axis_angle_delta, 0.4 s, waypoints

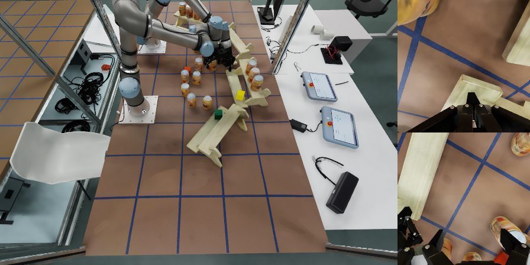R 526 -99 150, 0 0 -100, -87 -49 0, 88. L 669 -29 58, 26 -39 -88, 84 54 1, 0. Camera 428 -1130 1005, -1 49 -87, 100 0 -1

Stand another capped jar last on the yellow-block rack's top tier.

right position: -11.8 -0.2 -5.5; rotation: 0.00 0.00 1.00 7.5; gripper: 8.8
left position: -0.1 0.1 -0.2; rotation: 0.42 0.89 0.16 0.3; gripper: 0.0
